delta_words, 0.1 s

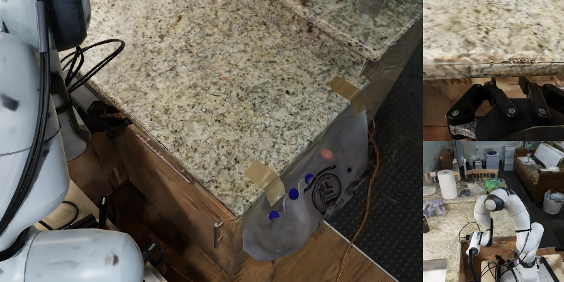R -232 932 623, 59 60 54, 69 -3 -72, 49. Camera 854, 0 86 50, 100 0 0

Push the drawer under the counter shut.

R right 8 down 11 away 6 tipnear 1 tipleft 1 open 1
